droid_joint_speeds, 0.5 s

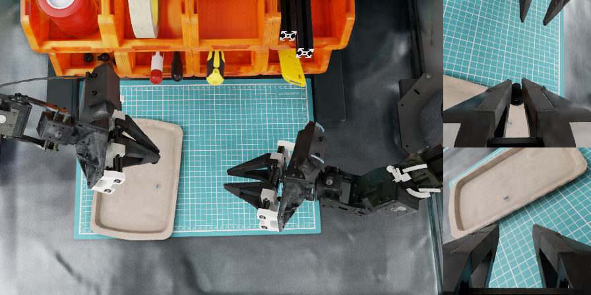R joints 31 17 49 53 -55 8, -96 -51 80, 20 92 -32, 83 -33 -44, 27. L joints -6 -10 53 24 -8 -50, -58 80 132, -16 -80 -58, -92 -9 39, 6. Camera -176 -5 800, 18 -4 -98, -3 -100 3

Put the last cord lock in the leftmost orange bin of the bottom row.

[-0.34, -0.38, 0.13, -0.76, 0.71, 0.79, 0.51, -0.42, -0.26, -0.18, 0.68, 1.22, -1.14, 1.00]
